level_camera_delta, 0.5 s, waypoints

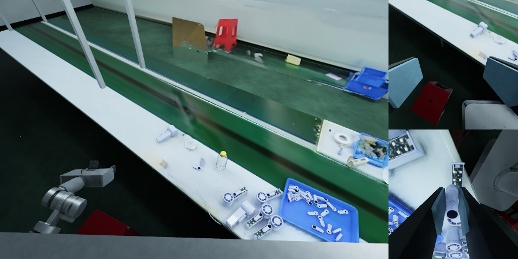R 454 855 65, 1 100 -1, -93 1 -38, 17. L -394 702 408, 1 70 72, 100 -2 1, 82. Base. Camera 962, 0 74 67, 100 0 0

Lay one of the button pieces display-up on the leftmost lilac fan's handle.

R492502496501501502495 L500501500500501500500 B500500499
